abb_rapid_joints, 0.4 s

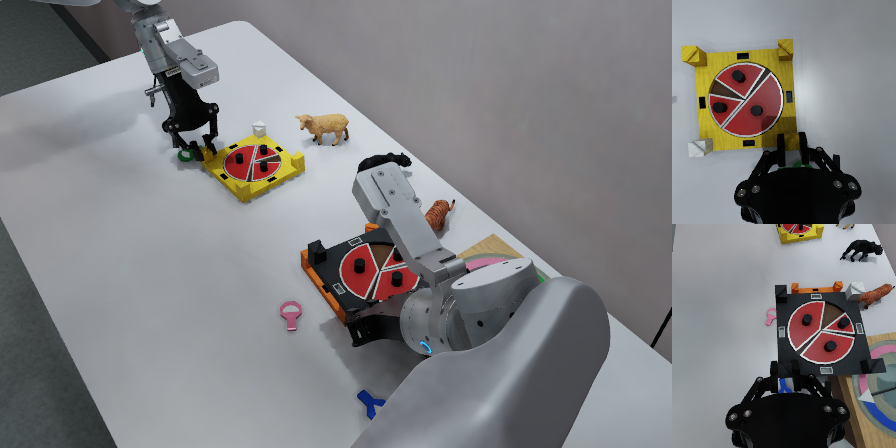R joints 73 54 -78 -75 40 14 68, 484 -183 148, 6 70 -71, 100 -9 0, 16. L joints -83 42 116 -42 -48 -9 -68, 525 297 33, 4 -49 -87, -100 -8 0, 16. Camera 203 -529 717, 41 58 -70, 82 -57 0
T_ROB_R: MoveAbsJ [72.9,54.4,-78.1,-75.5,40.2,13.7,68.0], vmax, fine, tool0;
T_ROB_R: g_MoveTo 16.0;
T_ROB_L: MoveAbsJ [-83.5,41.7,116.2,-41.7,-48.5,-8.7,-67.6], vmax, fine, tool0;
T_ROB_L: g_MoveTo 15.9;

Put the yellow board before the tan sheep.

T_ROB_R: g_MoveTo 0.0;
T_ROB_L: MoveAbsJ [-84.0,40.3,120.1,-40.2,-51.8,-10.4,-67.0], vmax, fine, tool0;
T_ROB_L: g_MoveTo 0.0;
